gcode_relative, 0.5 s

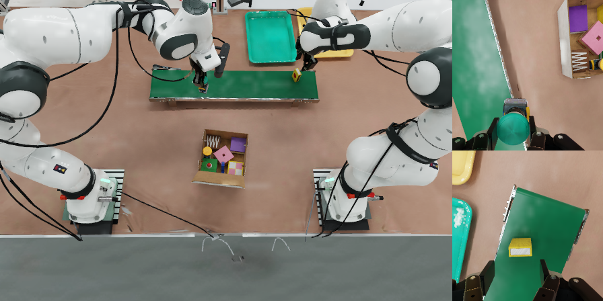R 499 -357 181, 0 0 -100, -95 -30 0, 60. L 367 63 250, 2 1 -100, -97 23 -1, 40. Camera -224 -12 1124, 33 -2 -95, -1 -100 1

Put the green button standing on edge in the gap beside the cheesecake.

T2 G91 G1 X-48.7 Y-28.5 Z0.0 A0.0 B-0.1 C0.9 S24.9
